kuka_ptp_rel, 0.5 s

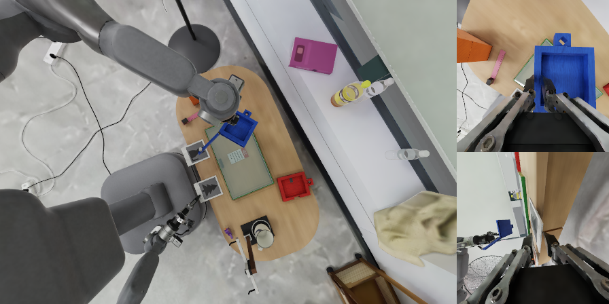R joints -79 73 -23 48 117 16 -62, 206 -52 6, 88 44 -16, -14 -8 -99, 25. L joints 2 -47 51 -91 -145 3 -77, 477 219 184, 11 9 -99, 62 -78 0, 14. Camera 411 54 841, 2 6 -100, 93 -37 0

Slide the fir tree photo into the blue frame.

R: PTP_REL {A1 0.28, A2 0.14, A3 0.00, A4 -0.03, A5 0.00, A6 -0.06, A7 0.29}
R: GRIP(22.0)
L: GRIP(0.0)
